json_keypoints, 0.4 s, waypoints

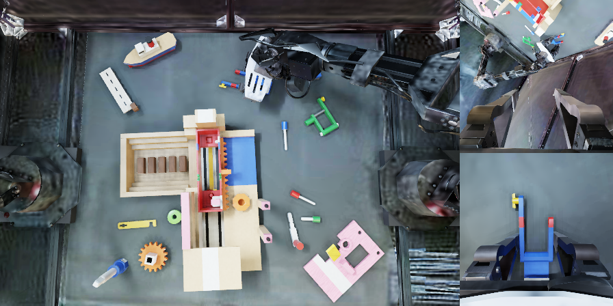R 277 -40 15, 6 25 -97, 97 -25 -1, 45. L 140 277 437, 17 -75 -64, 73 53 -44, 49. Camera 0 1 699, 12 0 -99, 1 -100 0
{"right": {"points": [270.1, -69.7, 131.1, 245.8, -32.0, 15.2, 308.6, -48.5, 14.8]}, "left": {"points": [120.3, 367.7, 513.2, 165.7, 295.9, 421.7, 115.3, 259.0, 452.0]}}

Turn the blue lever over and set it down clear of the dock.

{"right": {"points": [269.8, -69.5, 130.7, 237.6, -29.8, 14.8, 316.1, -50.4, 14.3]}, "left": {"points": [120.0, 367.8, 513.2, 165.5, 295.9, 421.7, 115.0, 258.9, 452.1]}}
